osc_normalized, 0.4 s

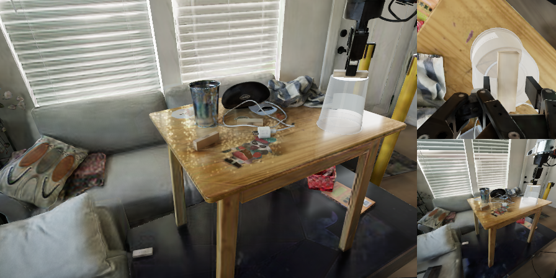R 407 -51 156, 0 0 -100, -46 89 0, 46. Camera 147 599 310, 71 -52 -48, -62 -78 -7

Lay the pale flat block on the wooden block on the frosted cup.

[0.137, 0.116, 0.171, -0.002, -0.005, 0.025, -0.08]
